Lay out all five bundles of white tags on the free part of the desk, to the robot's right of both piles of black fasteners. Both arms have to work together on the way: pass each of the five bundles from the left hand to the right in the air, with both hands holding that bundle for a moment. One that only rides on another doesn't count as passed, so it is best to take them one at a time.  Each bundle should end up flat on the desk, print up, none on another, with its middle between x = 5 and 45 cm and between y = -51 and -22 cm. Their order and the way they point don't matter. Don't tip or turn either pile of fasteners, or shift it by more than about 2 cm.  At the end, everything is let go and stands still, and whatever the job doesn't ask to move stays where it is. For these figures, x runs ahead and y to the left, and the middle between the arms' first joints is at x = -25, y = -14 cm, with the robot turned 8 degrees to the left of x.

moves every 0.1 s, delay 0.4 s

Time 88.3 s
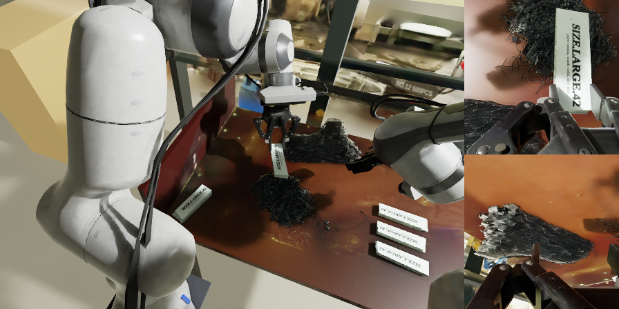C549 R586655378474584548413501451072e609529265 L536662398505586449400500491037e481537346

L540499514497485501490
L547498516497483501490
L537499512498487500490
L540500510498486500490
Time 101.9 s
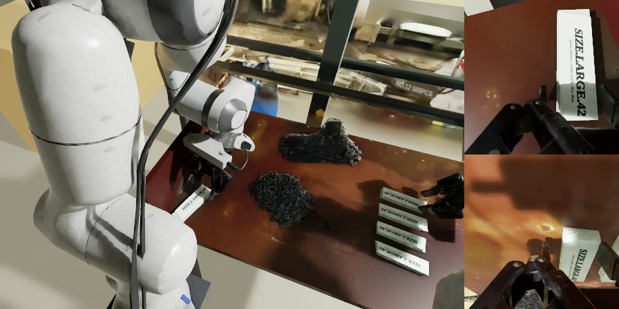C549 R636678361454583531448503415063e638554249 L477681370466584459423500563047e471527335

R462476492495512500500 L500498499500500500462
R465481492495511500500
R462483493495512500500
R460485494495513500500
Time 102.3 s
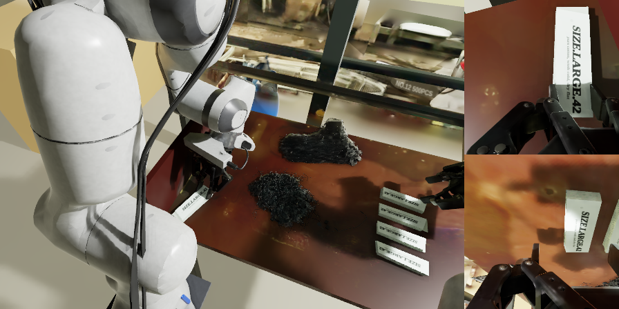C549 R631668363455582536442504418073e635550246 L477682371466585459423500563037e471527336

R466489492495511500500
R463492493495512499500 L500489499
R462493494495513499500 L500480499
R467496493495512500500 L500478499
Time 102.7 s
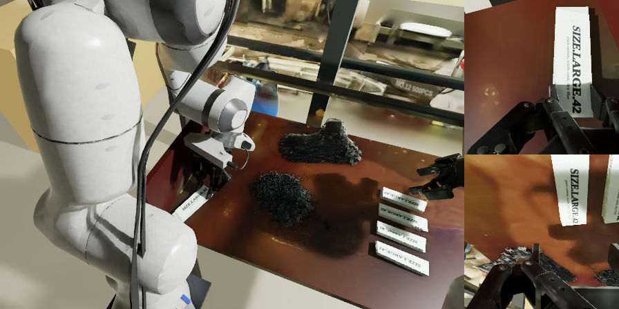C549 R620661366458581540435503424073e630545245 L477682371466585459423500563037e471527336

R465497494494512500500 L511473504500495500490
R464499495494513499500 L523470508500489500490
R468500495495511499500 L526474508499488500490
R468503497494511499500 L535478511499486500490
